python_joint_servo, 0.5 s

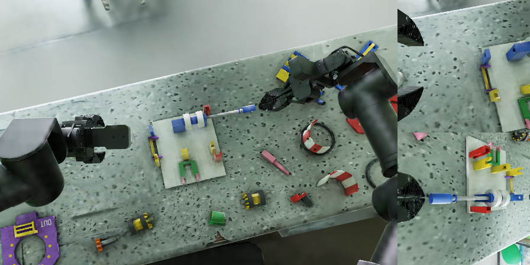R joints -52 -45 53 -53 -19 -11 81, 508 -262 51, -4 70 -71, 100 4 -1, 0. L joints -102 56 -110 -125 25 56 -42, 464 188 123, 27 -13 -96, -95 13 -28, 61. Camera 148 -13 1018, 31 -5 -95, -17 -99 0
right.servo_j([-0.907, -0.785, 0.919, -0.921, -0.329, -0.183, 1.418])
right.gripper.move(0.000)
left.servo_j([-1.788, 0.972, -1.917, -2.190, 0.432, 0.969, -0.728])
left.gripper.move(0.061)

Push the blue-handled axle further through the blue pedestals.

left.servo_j([-1.953, 1.029, -2.186, -2.229, 0.059, 0.674, -0.891])
left.gripper.move(0.062)
